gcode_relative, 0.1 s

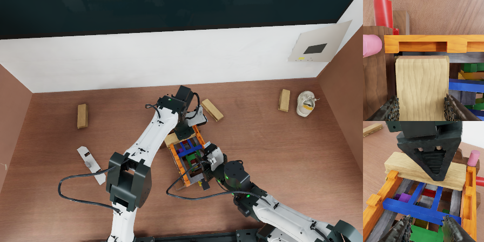R 298 -42 158, 77 54 -34, 58 -82 0, 26. L 405 6 135, 9 -22 -97, -94 -34 -1, 38. Camera 57 43 865, 48 -3 -88, -7 -100 -1

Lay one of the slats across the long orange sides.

T1 G91 G1 X0.0 Y0.0 Z0.0 A0.0 B0.0 C0.0 S26.3
T2 G91 G1 X1.0 Y-2.2 Z0.5 A-0.4 B0.0 C-0.1 S0.0
